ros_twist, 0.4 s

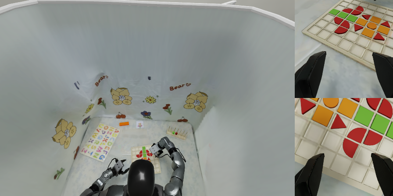R 295 -65 41, -22 44 -87, 83 55 6, 60. L 196 134 61, 55 -71 -44, -79 -62 0, 60. Camera -47 -3 1096, 66 1 -75, 3 -100 2

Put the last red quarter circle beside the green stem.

right_twist: {linear: {x: -0.024, y: -0.063, z: 0.006}, angular: {x: 0.35, y: 0.21, z: -0.51}}
right_gripper: {position: 0.060}
left_twist: {linear: {x: 0.000, y: 0.000, z: 0.000}, angular: {x: 0.00, y: 0.00, z: 0.00}}
left_gripper: {position: 0.060}
